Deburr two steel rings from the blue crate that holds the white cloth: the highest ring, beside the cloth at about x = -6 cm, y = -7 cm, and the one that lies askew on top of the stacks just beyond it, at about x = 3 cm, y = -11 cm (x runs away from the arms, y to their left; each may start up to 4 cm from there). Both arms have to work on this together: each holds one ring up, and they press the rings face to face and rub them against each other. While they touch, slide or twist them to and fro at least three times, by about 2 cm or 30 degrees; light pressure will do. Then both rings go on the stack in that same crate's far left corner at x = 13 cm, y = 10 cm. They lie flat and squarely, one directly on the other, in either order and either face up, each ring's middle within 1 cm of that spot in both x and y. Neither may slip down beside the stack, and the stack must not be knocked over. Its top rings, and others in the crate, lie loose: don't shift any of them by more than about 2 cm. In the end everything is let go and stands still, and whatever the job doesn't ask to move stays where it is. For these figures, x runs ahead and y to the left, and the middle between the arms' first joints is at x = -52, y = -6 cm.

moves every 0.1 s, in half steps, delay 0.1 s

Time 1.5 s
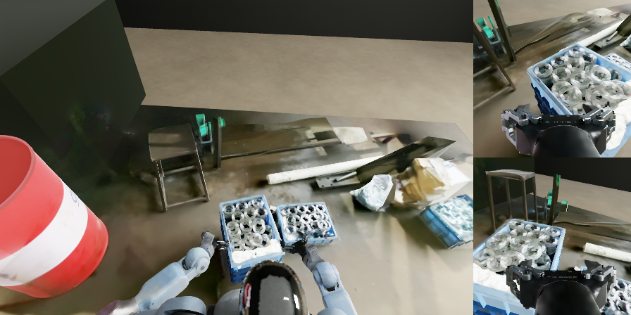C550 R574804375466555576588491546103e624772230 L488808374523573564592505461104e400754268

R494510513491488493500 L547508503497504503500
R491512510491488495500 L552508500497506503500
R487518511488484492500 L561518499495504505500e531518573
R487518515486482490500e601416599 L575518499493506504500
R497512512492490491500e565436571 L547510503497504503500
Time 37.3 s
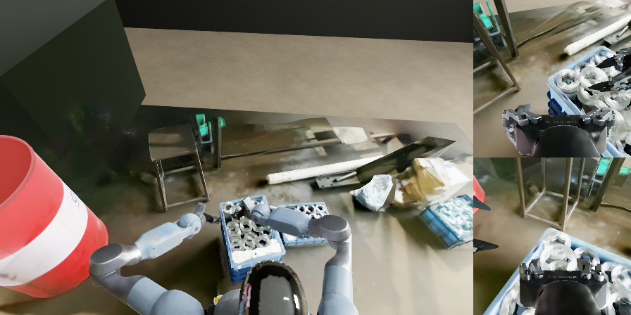C550 R505823417459579545574500567072e606723341 L474814407524579557592500460102e395719306

R495504509 L499502496e501486504
R493506510
R491508510 L501502496
R491508510 L501502496
R495506509 L501502496
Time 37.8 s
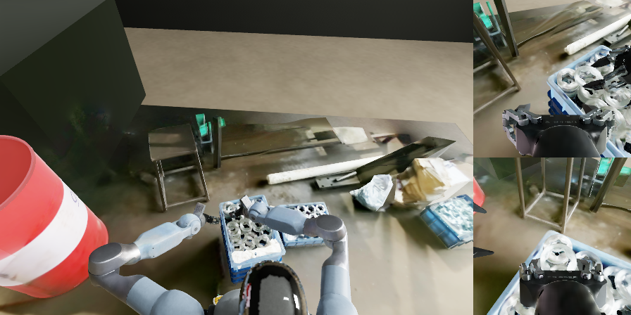C550 R502824419459579545574500567072e602724342 L473813406524579557592501460102e395717306

R498502506
hold
hold
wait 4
R494504507
R487508515
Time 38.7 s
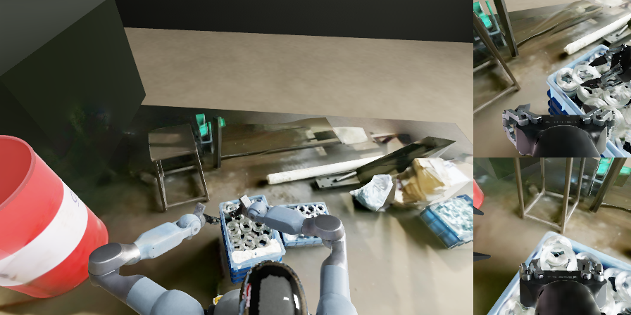C550 R502825421460579545575500567072e600724342 L473814406524579556592500460102e395717306

R478514527
R475518537
R477520537
R484522535
R493524523
